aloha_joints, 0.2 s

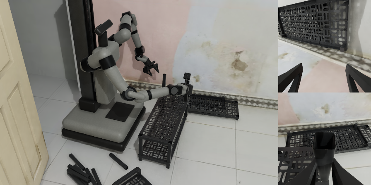R joints -33 3 -41 -75 10 17 -51, 512 191 378, 2 90 -43, 100 -2 -1, 22. L joints -42 103 -97 -104 -13 -2 17, 202 459 284, 58 3 -81, -81 -3 -58, 66. Camera 732 -1462 1451, -27 78 -56, 94 33 0
[-0.737, 1.800, -1.687, -1.822, -0.227, -0.039, 0.293, 0.73, -0.568, 0.052, -0.716, -1.316, 0.172, 0.295, -0.898, 0.24]

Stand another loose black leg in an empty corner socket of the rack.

[-0.737, 1.800, -1.687, -1.822, -0.227, -0.039, 0.293, 0.73, -0.573, 0.019, -0.718, -1.285, 0.160, 0.303, -0.896, 0.10]
